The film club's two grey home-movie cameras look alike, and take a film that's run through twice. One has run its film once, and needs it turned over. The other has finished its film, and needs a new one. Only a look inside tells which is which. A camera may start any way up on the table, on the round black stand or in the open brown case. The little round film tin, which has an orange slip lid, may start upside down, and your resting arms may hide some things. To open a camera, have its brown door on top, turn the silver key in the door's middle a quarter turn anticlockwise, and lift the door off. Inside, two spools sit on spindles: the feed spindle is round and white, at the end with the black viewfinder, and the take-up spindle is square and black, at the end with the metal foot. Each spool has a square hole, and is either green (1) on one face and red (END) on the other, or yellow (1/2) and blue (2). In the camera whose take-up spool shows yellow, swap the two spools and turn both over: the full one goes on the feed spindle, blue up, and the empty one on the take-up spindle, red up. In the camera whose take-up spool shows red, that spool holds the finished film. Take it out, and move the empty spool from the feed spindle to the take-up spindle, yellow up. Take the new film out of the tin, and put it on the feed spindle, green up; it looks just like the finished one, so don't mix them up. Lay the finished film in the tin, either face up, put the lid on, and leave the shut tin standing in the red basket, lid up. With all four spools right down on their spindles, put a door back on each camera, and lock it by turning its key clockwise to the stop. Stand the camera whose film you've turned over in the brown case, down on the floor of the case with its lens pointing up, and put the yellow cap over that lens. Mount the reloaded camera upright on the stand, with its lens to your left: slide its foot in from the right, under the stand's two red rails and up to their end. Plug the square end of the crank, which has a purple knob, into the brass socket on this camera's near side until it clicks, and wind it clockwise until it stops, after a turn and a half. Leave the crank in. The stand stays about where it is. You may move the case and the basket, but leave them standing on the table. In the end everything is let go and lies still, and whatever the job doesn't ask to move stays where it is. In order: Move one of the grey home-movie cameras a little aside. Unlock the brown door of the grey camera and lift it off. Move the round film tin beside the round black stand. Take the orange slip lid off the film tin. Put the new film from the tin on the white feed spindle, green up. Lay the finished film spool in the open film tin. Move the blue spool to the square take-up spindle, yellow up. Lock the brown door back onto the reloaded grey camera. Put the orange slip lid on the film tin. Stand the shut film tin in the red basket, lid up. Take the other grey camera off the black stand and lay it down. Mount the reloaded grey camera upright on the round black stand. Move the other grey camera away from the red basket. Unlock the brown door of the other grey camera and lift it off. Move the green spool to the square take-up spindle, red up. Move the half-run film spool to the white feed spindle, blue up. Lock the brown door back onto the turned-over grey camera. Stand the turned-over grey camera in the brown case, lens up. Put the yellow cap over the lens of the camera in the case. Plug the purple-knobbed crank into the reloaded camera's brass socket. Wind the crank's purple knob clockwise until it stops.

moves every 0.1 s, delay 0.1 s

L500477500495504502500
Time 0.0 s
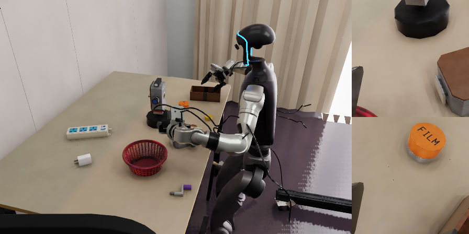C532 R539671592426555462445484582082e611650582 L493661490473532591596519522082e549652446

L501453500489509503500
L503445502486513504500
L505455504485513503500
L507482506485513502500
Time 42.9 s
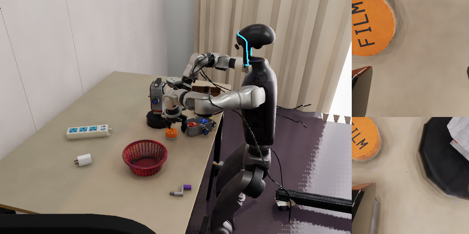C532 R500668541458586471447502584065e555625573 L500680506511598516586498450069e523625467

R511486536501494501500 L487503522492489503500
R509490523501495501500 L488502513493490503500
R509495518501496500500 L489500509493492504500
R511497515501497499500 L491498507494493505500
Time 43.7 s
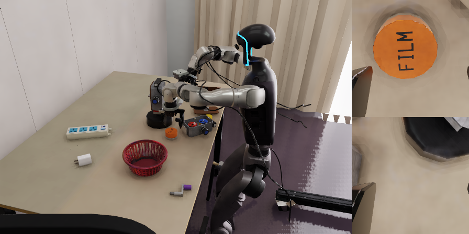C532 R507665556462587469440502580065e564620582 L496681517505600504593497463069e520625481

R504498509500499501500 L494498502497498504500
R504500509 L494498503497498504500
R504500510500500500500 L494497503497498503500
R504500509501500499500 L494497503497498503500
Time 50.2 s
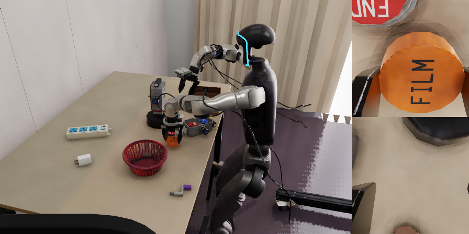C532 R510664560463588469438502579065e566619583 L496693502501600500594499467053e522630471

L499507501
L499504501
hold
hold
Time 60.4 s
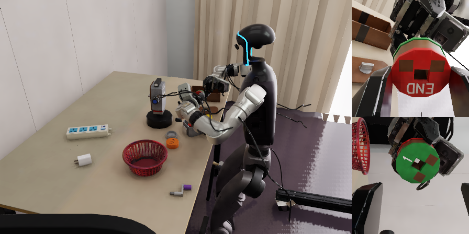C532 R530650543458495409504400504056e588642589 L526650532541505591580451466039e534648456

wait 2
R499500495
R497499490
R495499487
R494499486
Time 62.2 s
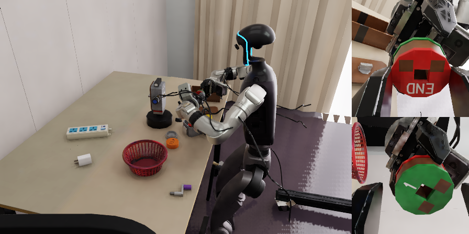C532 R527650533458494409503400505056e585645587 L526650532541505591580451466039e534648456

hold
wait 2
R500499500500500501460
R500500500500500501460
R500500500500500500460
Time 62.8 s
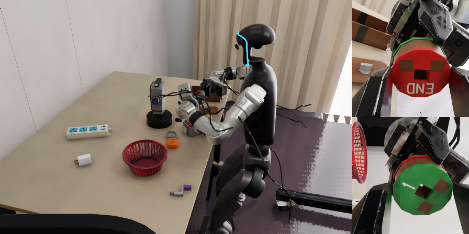C532 R527650533458495409503400505041e584645587 L526650532541505591580451466039e534648456

R500500500500500500461
R500500500500500500461
R500500500500500500461
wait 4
L500500500500500500516
L500500500500500500516
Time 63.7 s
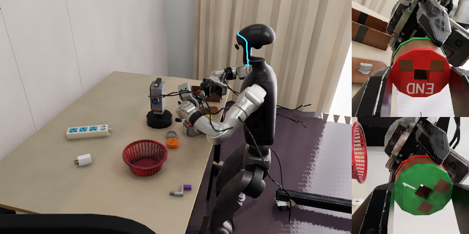C532 R527650533458495409503400505039e584645587 L526650532541505591580451466039e534648456

L500500500500500500514
hold
hold
hold
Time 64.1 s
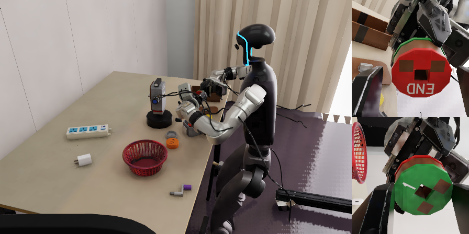C532 R527650533459494409503400505039e584645587 L526650532541505591580451466053e534648456

hold
L498500497
L497500494
L492499484499500501500
L488498475499500502500
R498507507500502494490 L495496484495505506500
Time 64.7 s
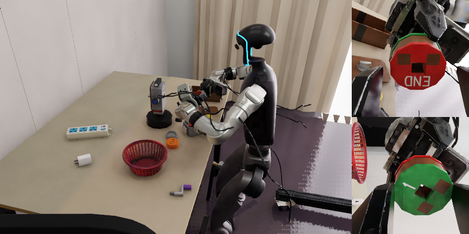C532 R527650533459494409503400505039e584644587 L524649528542506590580451466053e533646455

R496513513500503488490 L505493498493510510500
R494520520499505482490 L513496509490514513500
R493523523499506479490 L516502511488514513500
R493526526499508478490 L515506511487514514500
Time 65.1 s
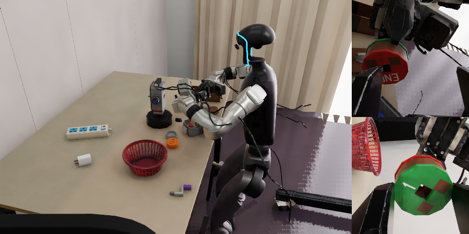C532 R525656538453502412487401504039e584643588 L528646529553519583581460458053e530641458

R492527526500509478490 L514509509487514515500
R492528527500510478490 L511512507487514515500
R492528528501510479490 L510514505488513516500
R492530530501512480490 L507515503488513516500
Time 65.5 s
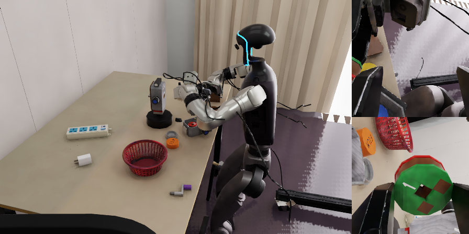C532 R522665547446516417463407506039e584642588 L533649533561540568579468448053e525636464

R491531531502513480490 L505516502488512517500
R494521521501509487490 L502517501488512518500
R497509511501505494490 L500517500489512518500
R500503503 L497518499489512518500
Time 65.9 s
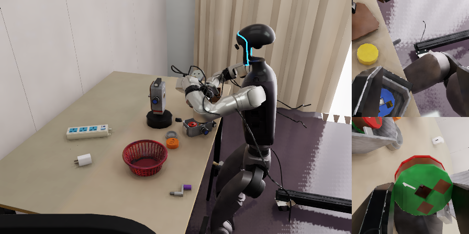C532 R520673554441526424449414509039e583642588 L535653533561560552575477438053e522632470

L495518498490512519500
R500501502 L493518497490511520500
R500501502 L491518497490511520500
R500501502 L489518496490511520500
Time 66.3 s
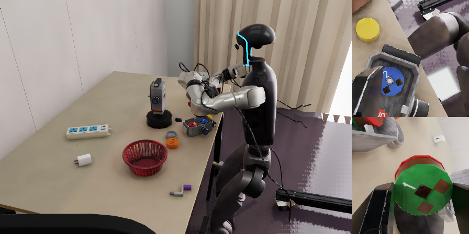C532 R520673554441527424449415509039e583642588 L534659532553577535569485430053e521628474

L487518496491511520500
L484518495491511521500
L483517496491511521500
L481517495491510521500
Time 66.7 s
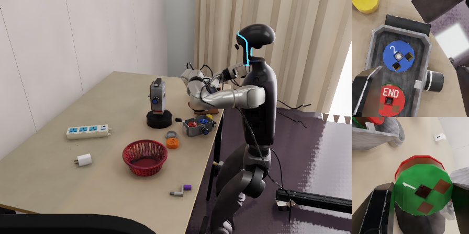C532 R520673555441527424449415509039e583642588 L531665531538591520561492421053e520625478

L480517495491510521500e500485511
L479516495492509521500e501485510
L480515496493508518500
L483514496494507515500
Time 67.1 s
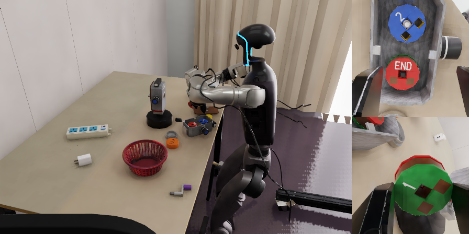C532 R520673555441527424449415510039e583642588 L526671529519598507552496415053e521621482

L484510498495505513500
L485506499497504512500
L486505500498503510500
L487504500498503509500
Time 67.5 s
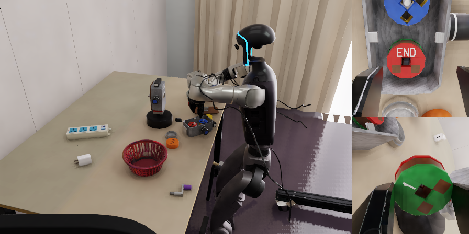C532 R520673555441527424449415509039e583642588 L523674528508600501547497412053e521621484

L488504500498503509500
L487504500498503510500
L489502501499502508500
L491499502500501505500
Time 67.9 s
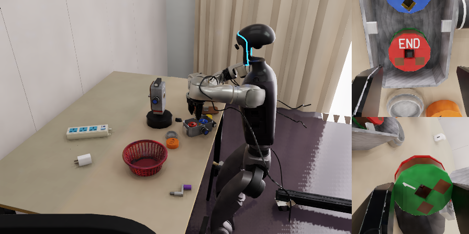C532 R520673555441527424449415509039e583642588 L521676527501600498543498410053e521621485

L493498502501500504500e501493502
L493497502501499503500e501493502
L495498501
L496499500
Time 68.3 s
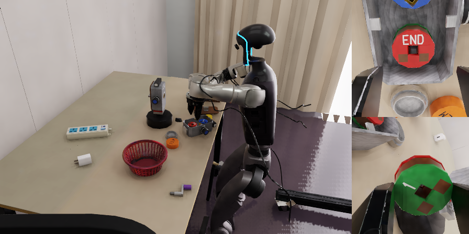C532 R520673555441527424449415509039e583642588 L520676527500600498543499410053e521620485

L496498500
L497499500
L498499501
hold
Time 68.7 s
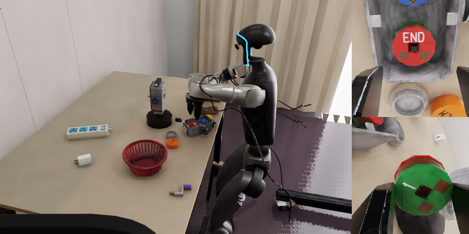C532 R520673555441527424449415509039e583642588 L519676527499600498544499410053e521619485

hold
hold
hold
R514500506 L500487500501494499492
R527500513 L500474500503487497492
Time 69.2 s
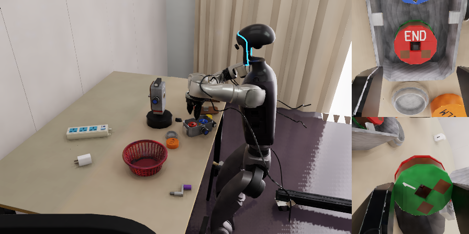C532 R521673556441527424449415510039e585641588 L519675528498600499545500411051e521618485

R528500512 L501473500503487496495
R529499510 L503481501503485496500
R530499511 L502488501502485497500
R530500512 L501490500502485498500
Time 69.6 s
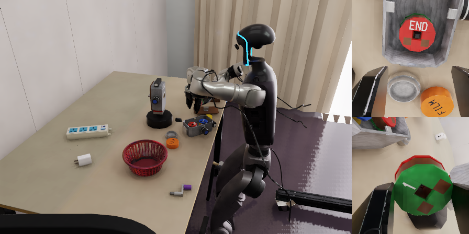C532 R532673561440528425449415510039e590639590 L519667528501600502560501420046e522616485

R518500505 L501499500500483499500
R508500501 L500506500499480500500
R503502499 L500512500499482501500
R503503500 L500515499499486501500
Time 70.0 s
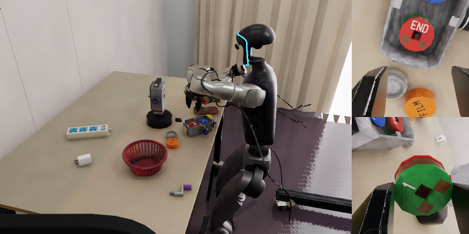C532 R535672563441527424449414510039e594638590 L519668528500600502575501434046e522616487

R502502500 L500514499498490500500
R502503500 L500512500498493500500
R502502500 L499510499499494500500
R502502500 L500510498499495500500
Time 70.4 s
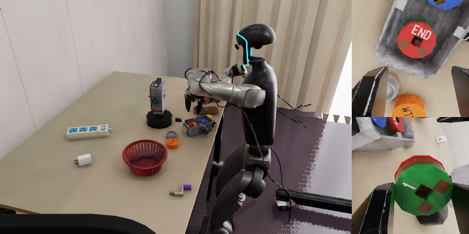C532 R536673563441527424449414509039e594638590 L519672528499600500581501441046e521619489

L500510499499495500500
L501510500499496500500
L500507500499496500500
L500504499
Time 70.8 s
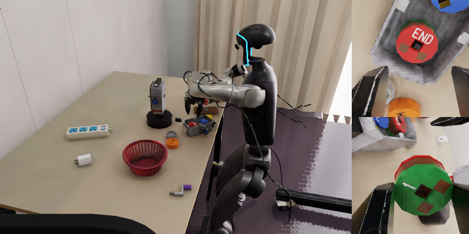C532 R536673562441527424449415510039e594638590 L519675528499600499583501444046e521621490

L500502499
L501502499
L501502499
L501502499
